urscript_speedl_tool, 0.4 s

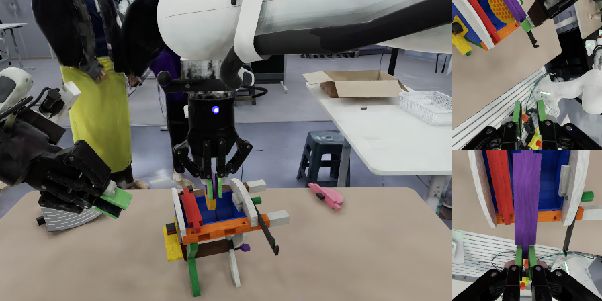R -26 314 491, 0 99 -15, 98 3 19, 10. L -153 262 379, 77 63 10, 62 -72 -31, 22. Camera 567, -1 44 90, 100 2 0

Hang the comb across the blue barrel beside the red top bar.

speedl(in_tool([0.023, -0.009, 0.061, -0.08, 0.31, -0.14]), a=5) # right
rq_move(255) # right
speedl(in_tool([0.000, 0.000, 0.000, 0.00, 0.00, 0.00]), a=5) # left
rq_move(191) # left
